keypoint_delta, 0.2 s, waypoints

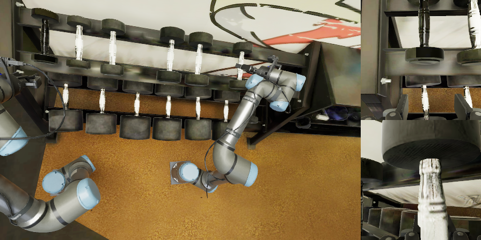R 537 850 576, -68 52 51, 70 66 26, 29. L -384 766 353, 0 76 65, 100 0 1, 59. Camera 1530, 23 93 28, 97 -24 0

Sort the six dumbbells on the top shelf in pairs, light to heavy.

R498489497508504504493490499 L500500500496500500505500500
